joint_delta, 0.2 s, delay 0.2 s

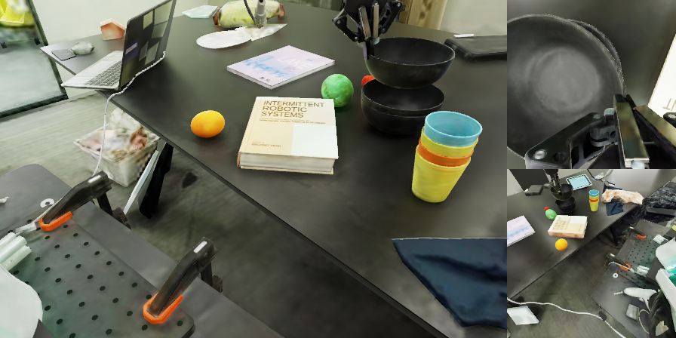R joints 4 41 -5 -91 -11 141 -37, 736 -32 173, 15 -16 -98, -69 69 -22, 4. Camera 54 -310 410, 61 53 -60, 64 -77 -3

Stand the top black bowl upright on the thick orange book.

R552404483351479547558496
